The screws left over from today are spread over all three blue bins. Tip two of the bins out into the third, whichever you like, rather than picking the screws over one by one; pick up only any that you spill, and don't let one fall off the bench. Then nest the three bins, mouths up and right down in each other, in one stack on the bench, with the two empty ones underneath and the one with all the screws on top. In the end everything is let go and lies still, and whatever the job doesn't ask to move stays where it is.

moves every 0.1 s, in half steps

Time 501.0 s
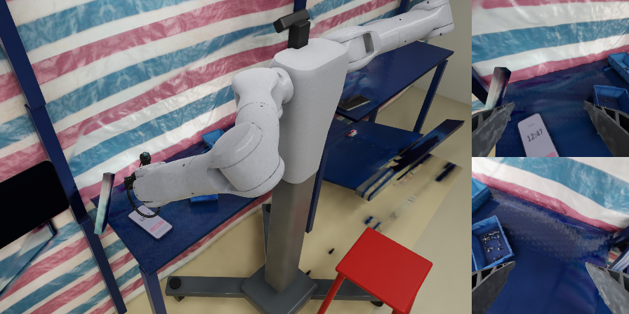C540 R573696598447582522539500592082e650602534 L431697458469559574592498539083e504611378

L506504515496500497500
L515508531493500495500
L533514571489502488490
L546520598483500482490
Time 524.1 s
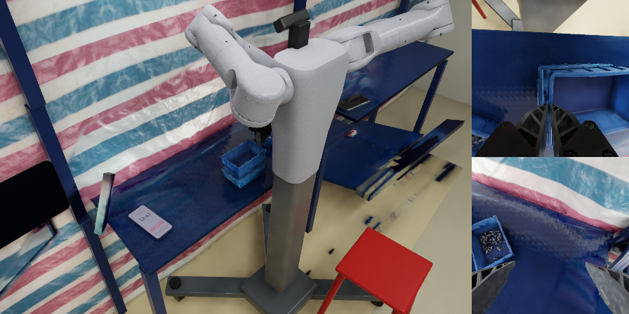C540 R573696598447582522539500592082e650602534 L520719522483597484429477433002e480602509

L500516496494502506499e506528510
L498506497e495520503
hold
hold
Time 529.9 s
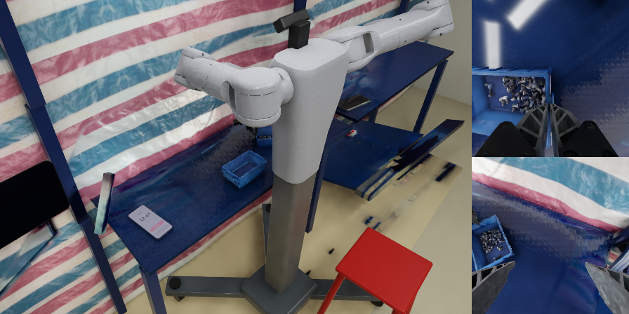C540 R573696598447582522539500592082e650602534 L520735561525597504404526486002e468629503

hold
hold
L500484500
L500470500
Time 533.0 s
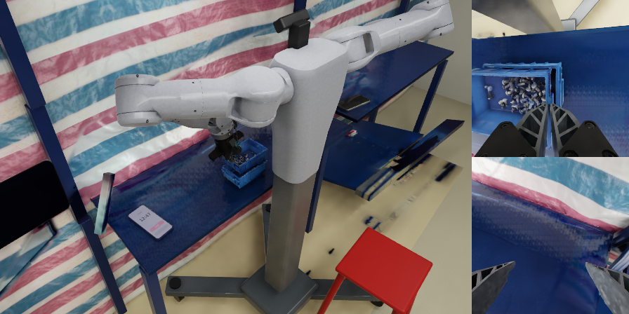C540 R573696598447582522539500592082e650602534 L495718498519597518429526435002e443614434

L501514497
L501518497
L501514497
L501516497
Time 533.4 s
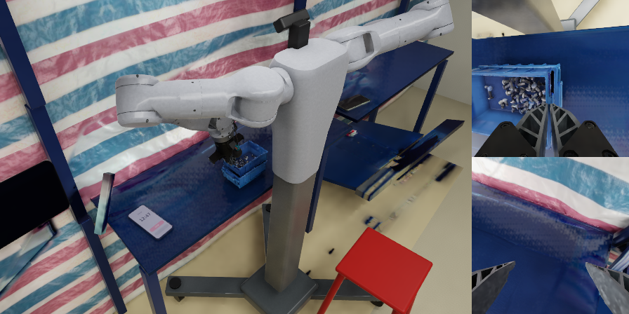C540 R573696598447582522539500592082e650602534 L495720498519597518429526435002e442615435

L500518500
L501514497
L501516497
L501520497
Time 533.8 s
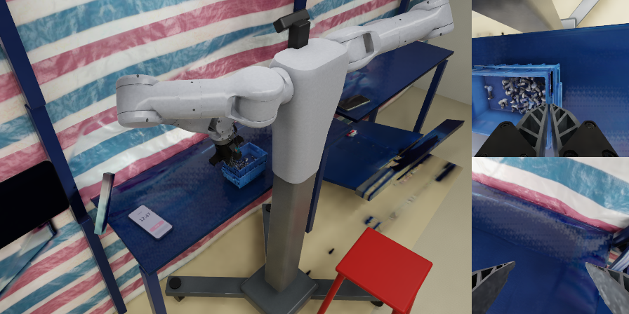C540 R573696598447582522539500592082e650602534 L495723498519597518429526435002e442617437

L501514497
L501514497
L500518500
L501516497
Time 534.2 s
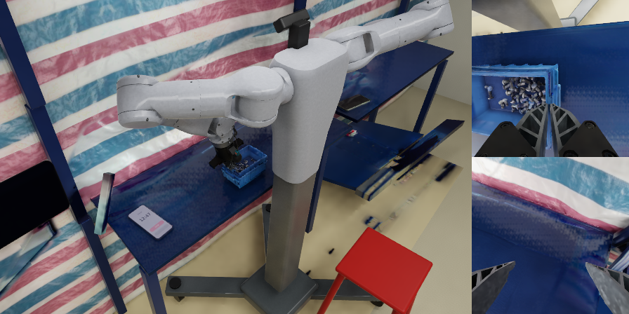C540 R573696598447582522539500592082e650602534 L495726498519597518429526435002e442618438

L501508497498500501521
L500502500498500501521
L500502500499500498515
hold
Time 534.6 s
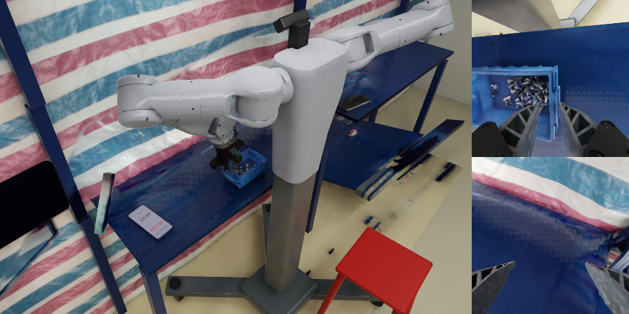C540 R573696598447582522539500592082e650602534 L495726498519597518429526435021e442618439

hold
hold
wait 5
L499488498
L495476496
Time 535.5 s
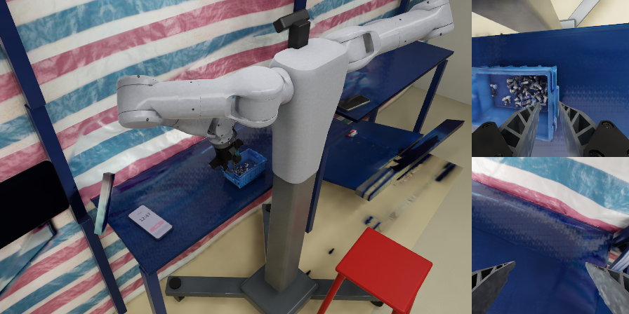C540 R573696598447582522539500592082e650602534 L495726497520597517429526434021e442617437

L493448495501500502509
L493428495501500502509
L495424498503500501519
L492430502503500501514
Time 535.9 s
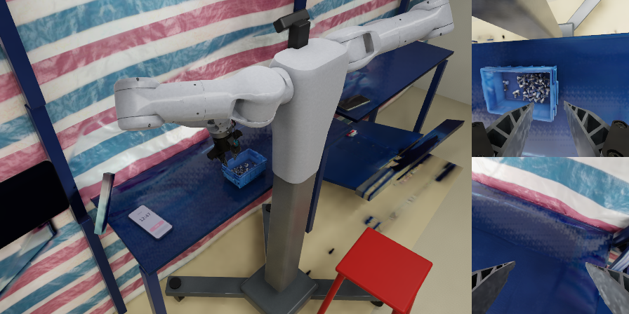C540 R573696598447582522539500592082e650602534 L494713495520597516429525434039e444613428

L493458504503500501509
L495482507
L500496500
L500496500
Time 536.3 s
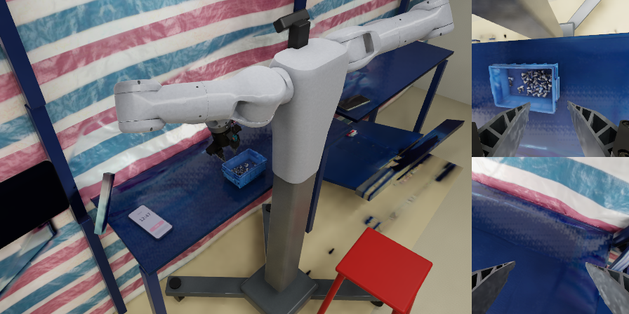C540 R573696598447582522539500592082e650602534 L493710496519597517429526434044e446612425

hold
hold
hold
hold
